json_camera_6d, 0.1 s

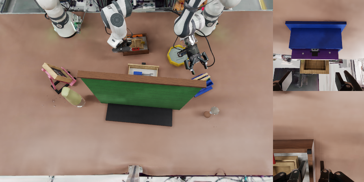R -102 -316 1178, -1 13 99, -99 10 -2, 30. L 401 -122 1017, 39 91 11, 90 -41 14, 85. Camera 1042, -2 -34 -94
{"right": {"position": [-0.102, -0.316, 1.178], "rotation": [0.104, 0.986, -0.132, -0.995, 0.103, -0.020], "gripper": 0.030}, "left": {"position": [0.401, -0.122, 1.017], "rotation": [-0.168, -0.044, 0.985, 0.903, -0.406, 0.136], "gripper": 0.085}}

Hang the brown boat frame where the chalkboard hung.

{"right": {"position": [-0.100, -0.316, 1.178], "rotation": [0.105, 0.985, -0.135, -0.994, 0.103, -0.020], "gripper": 0.030}, "left": {"position": [0.401, -0.122, 1.017], "rotation": [-0.169, -0.045, 0.985, 0.904, -0.406, 0.136], "gripper": 0.085}}
